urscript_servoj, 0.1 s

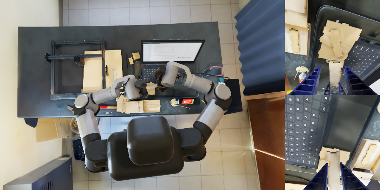R joints -61 -57 51 -112 -79 87 56, 330 -134 116, -1 9 -100, -99 -15 -1, 25. L joints -65 30 -53 -108 64 87 -92, 312 -55 117, 4 -26 -97, 99 17 -1, 47. Camera 175 -14 1234, 9 -1 -100, -13 -99 0
servoj([-1.0625, -1.0021, 0.8829, -1.9570, -1.3759, 1.5117, 0.9701]) # right
rq_move(193) # right
servoj([-1.1370, 0.5271, -0.9330, -1.8823, 1.1243, 1.5233, -1.6082]) # left
rq_move(140) # left

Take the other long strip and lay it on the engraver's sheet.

servoj([-1.0650, -0.9962, 0.8882, -1.9611, -1.3713, 1.5160, 0.9813]) # right
rq_move(255) # right
servoj([-1.1351, 0.5300, -0.9321, -1.8846, 1.1237, 1.5238, -1.6078]) # left
rq_move(246) # left
